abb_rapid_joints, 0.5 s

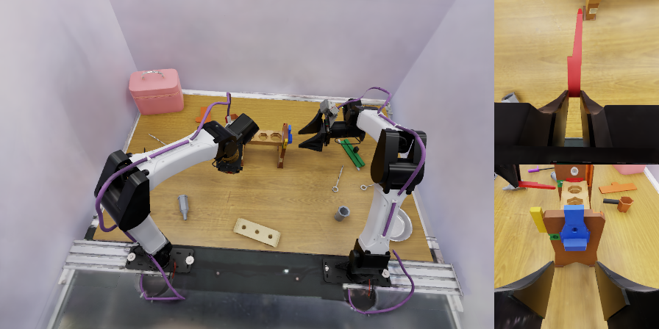R joints 1 123 93 -53 -80 -82, 417 -137 131, 1 99 -16, 100 -1 -1, 58. L joints -41 92 74 -52 -16 -36, 275 106 119, 43 0 -90, -4 -100 -2, 16. Camera -171 36 843, 54 2 -84, 6 -100 2
T_ROB_R: MoveAbsJ [0.6,122.6,93.4,-53.2,-80.3,-82.0], vmax, fine, tool0;
T_ROB_R: g_MoveTo 57.5;
T_ROB_L: MoveAbsJ [-41.2,92.3,74.1,-51.8,-16.1,-35.8], vmax, fine, tool0;
T_ROB_L: g_MoveTo 15.8;

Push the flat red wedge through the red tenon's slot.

T_ROB_R: MoveAbsJ [0.6,122.6,93.4,-53.0,-80.1,-81.9], vmax, fine, tool0;
T_ROB_R: g_MoveTo 57.7;
T_ROB_L: MoveAbsJ [-39.9,93.6,77.6,-50.2,-18.3,-35.5], vmax, fine, tool0;
T_ROB_L: g_MoveTo 0.0;
